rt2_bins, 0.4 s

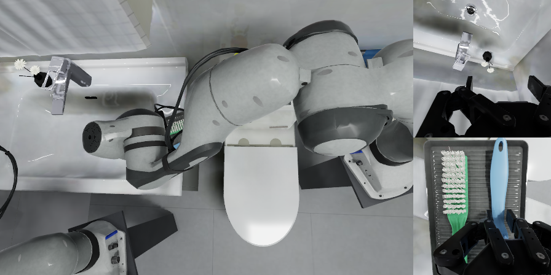R 219 161 452, 0 -24 -97, -100 1 0, 28. L 352 531 821, 50 1 -86, 0 100 1, 87. Camera 10 -13 1290, 24 3 -97, -31 -94 -11

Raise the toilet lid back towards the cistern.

0 126 127 143 128 128 128 126 128 128 128 128 128 128 0
